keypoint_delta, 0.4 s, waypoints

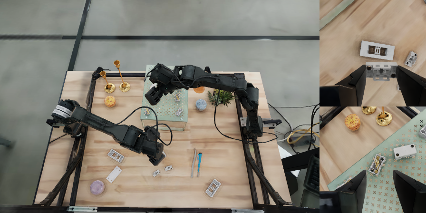R -27 788 443, -52 82 25, 64 18 75, 32. L -43 896 202, 33 94 12, 67 -14 -73, 36. Camera 1022, -1 91 42, 100 1 0

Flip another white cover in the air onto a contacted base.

R516503472477477494483506456 L464489521545455558592453504
